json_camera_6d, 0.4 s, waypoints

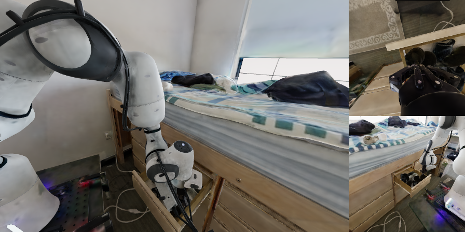R 21 419 566, -4 91 42, -52 -37 77, 0. Camera 120, 6 -92 -39
{"arm": {"position": [0.021, 0.419, 0.566], "rotation": [-0.855, 0.187, -0.484, -0.517, -0.374, 0.770], "gripper": 0.000}}

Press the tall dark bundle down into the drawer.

{"arm": {"position": [0.014, 0.455, 0.578], "rotation": [-0.839, 0.196, -0.507, -0.543, -0.370, 0.754], "gripper": 0.000}}
